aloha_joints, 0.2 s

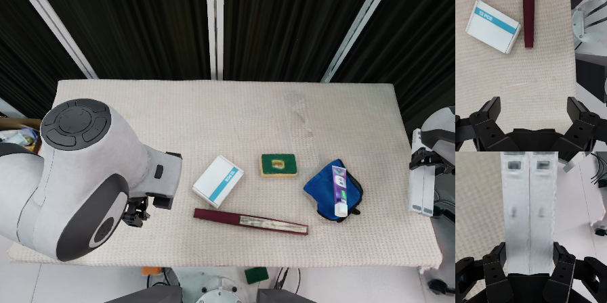R joints -18 21 -18 -125 11 144 -72, 454 -581 83, 0 0 -100, -27 -96 0, 57. L joints -23 -39 6 -159 4 120 32, 313 158 254, 0 0 -100, -99 12 0, 85. Camera 180 2 848, 37 -1 -93, 3 -100 2
[-0.393, -0.681, 0.105, -2.783, 0.074, 2.101, 0.563, 1.00, -0.317, 0.364, -0.307, -2.179, 0.184, 2.519, -1.263, 0.67]

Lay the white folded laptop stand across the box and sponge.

[-0.393, -0.681, 0.105, -2.783, 0.074, 2.101, 0.563, 1.00, -0.315, 0.359, -0.308, -2.183, 0.184, 2.521, -1.258, 0.20]
